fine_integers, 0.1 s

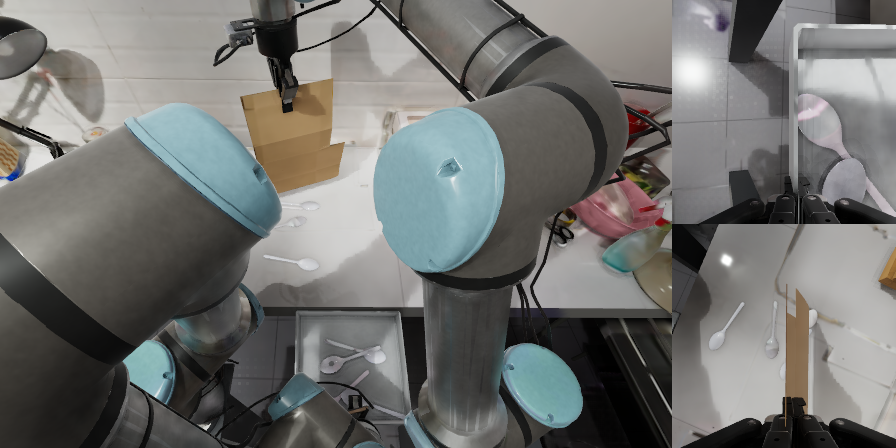R 518 110 345, -2 -1 -100, 92 39 -2, 3. L -21 -35 -75, 31 0 -95, 95 0 31, 4. Camera -108 9 750, 61 -1 -80, 0 -100 1
51848,10979,34458,-17326,-26083,350,277,-2125,-3479,-7453,20576,20505,3258,416

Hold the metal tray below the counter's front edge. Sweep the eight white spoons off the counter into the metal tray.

57778,15453,34056,-15758,-27017,533,1,-2114,-3467,-7474,20570,20506,3261,1
